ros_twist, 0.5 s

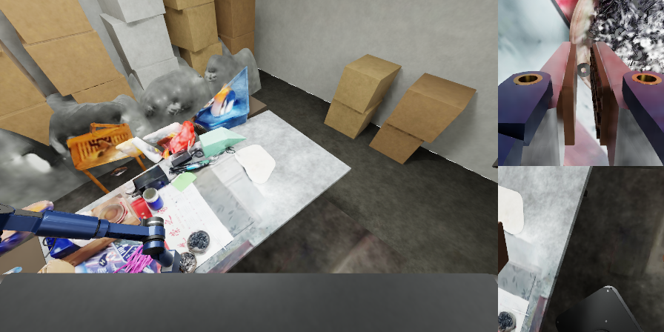R 249 -508 739, 57 -1 -82, -51 -79 -34, 75. L 213 295 77, -1 0 -100, 100 8 -1, 7. Base. Camera 23 1 1049, 63 0 -78, 0 -100 0

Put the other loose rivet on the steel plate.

right_twist: {linear: {x: 0.000, y: 0.000, z: 0.000}, angular: {x: 0.00, y: 0.00, z: 0.00}}
right_gripper: {position: 0.075}
left_twist: {linear: {x: -0.033, y: 0.008, z: -0.016}, angular: {x: 0.01, y: -0.01, z: 0.02}}
left_gripper: {position: 0.005}
cmd_vel: {linear: {x: 0.000, y: 0.000}, angular: {z: 0.000}}
